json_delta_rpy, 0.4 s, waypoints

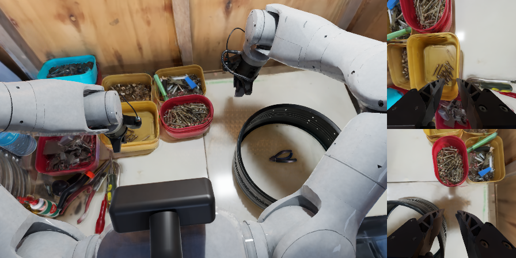R 477 -221 203, 2 17 -99, 100 -8 1, 30. L 382 161 143, 23 1 -97, -97 -3 -23, 25. Camera -8 -31 888, 46 -4 -89, -9 -100 0

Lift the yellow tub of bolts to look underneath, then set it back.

{"right": {"position": {"x": 0.1, "y": 0.0, "z": -0.1}, "rotation": {"roll": 0.1, "pitch": 0.0, "yaw": 0.0}}, "left": {"position": {"x": -13.3, "y": -15.0, "z": -36.8}, "rotation": {"roll": 0.2, "pitch": -3.7, "yaw": -0.2}, "grip": 0.33}}
